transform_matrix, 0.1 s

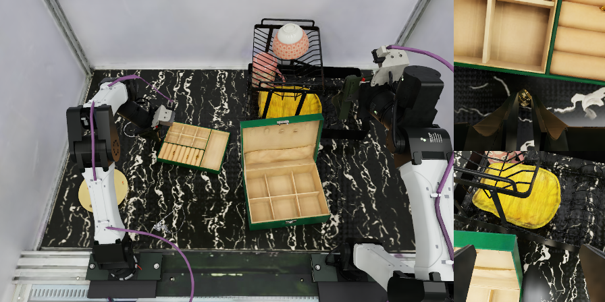R 325 -273 346, 90 23 -37, 23 -97 -5, 84. L 422 266 21, -6 -57 -82, -100 9 2, 10. Camera -173 8 942, 51 2 -86, 1 -100 -2
right matrix: 0.369 0.226 0.902 0.325 0.033 -0.973 0.230 -0.273 0.929 -0.055 -0.366 0.346; gripper: 0.084
left matrix: -0.064 -0.996 -0.064 0.422 -0.818 0.089 -0.568 0.266 0.571 0.016 -0.821 0.021; gripper: 0.010

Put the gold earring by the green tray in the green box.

right matrix: 0.368 0.226 0.902 0.325 0.033 -0.973 0.230 -0.273 0.929 -0.055 -0.365 0.346
left matrix: -0.068 -0.996 -0.060 0.422 -0.818 0.090 -0.569 0.266 0.572 0.010 -0.821 0.037; gripper: 0.000
